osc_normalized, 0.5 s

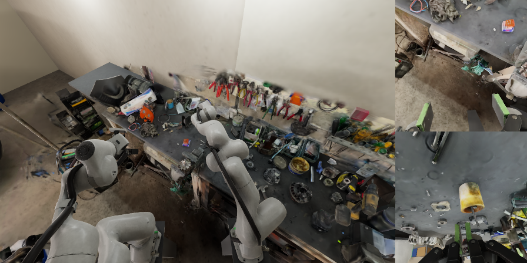R 628 -234 111, -42 -43 -80, 72 -70 0, 10. L 356 357 399, 50 0 -86, -1 -100 -1, 88. Camera -125 -31 1152, 63 -1 -78, -4 -100 -2

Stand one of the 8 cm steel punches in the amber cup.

[0.085, 0.233, -0.120, 0.233, -0.314, -0.418, 0.78, 0.000, 0.000, 0.000, 0.000, 0.000, 0.000, -1.00]
